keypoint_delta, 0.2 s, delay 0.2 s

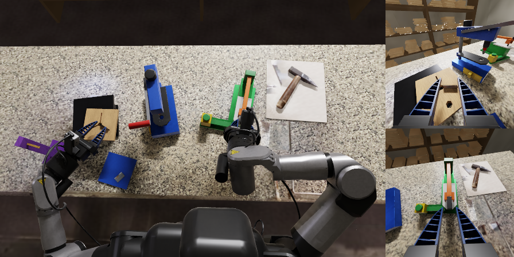R 144 900 282, 15 69 71, 98 1 -21, 31. L -402 933 285, 53 24 81, 84 0 -54, 40. Camera 1083, -4 96 28, 100 4 0

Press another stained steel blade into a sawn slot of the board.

R500500500496500501505500499 L497495496505500497497500502
